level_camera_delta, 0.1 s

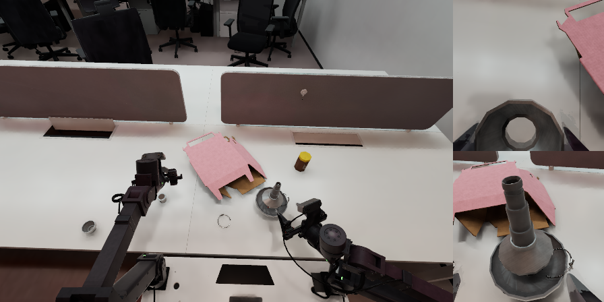R 229 662 285, -43 34 84, 90 13 41, 85. L -238 656 423, -7 67 74, 99 -2 11, 64. Camera 817, 1 77 64, 100 -2 0

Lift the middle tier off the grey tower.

R496541509506499485501 L441528482487482497490
